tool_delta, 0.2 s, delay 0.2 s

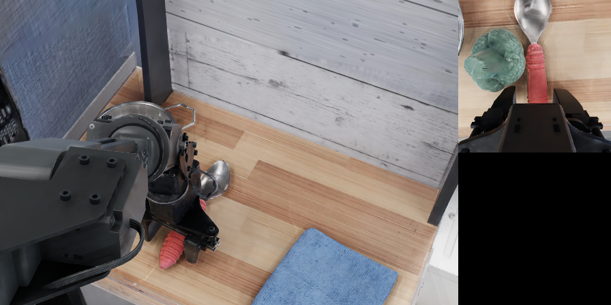R -56 608 343, 0 100 1, 87 0 -49, 41. Camera 626, 0 81 59, 100 0 0

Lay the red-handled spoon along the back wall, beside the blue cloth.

R498500503500499500495
